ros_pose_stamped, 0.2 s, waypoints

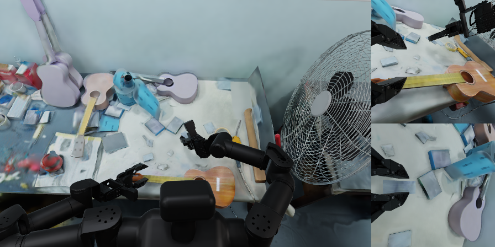R 526 -3 85, 58 33 -74, 51 -86 1, 33. L 296 193 127, 55 -60 -58, -73 1 -69, 66. Camera -44 1 1249, 49 0 -87, 3 -100 1
right_pose: {position: {x: 0.5259, y: -0.0034, z: 0.0850}, orientation: {x: -0.901, y: -0.246, z: -0.346, w: 0.091}}
right_gripper: {position: 0.0328}
left_pose: {position: {x: 0.2958, y: 0.1926, z: 0.1271}, orientation: {x: -0.538, y: 0.708, z: -0.455, w: 0.040}}
left_gripper: {position: 0.0662}

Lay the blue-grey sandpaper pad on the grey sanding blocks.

right_pose: {position: {x: 0.5579, y: 0.0198, z: 0.0839}, orientation: {x: -0.899, y: -0.246, z: -0.351, w: 0.091}}
right_gripper: {position: 0.0216}
left_pose: {position: {x: 0.2740, y: 0.2020, z: 0.1101}, orientation: {x: -0.535, y: 0.712, z: -0.452, w: 0.039}}
left_gripper: {position: 0.0659}
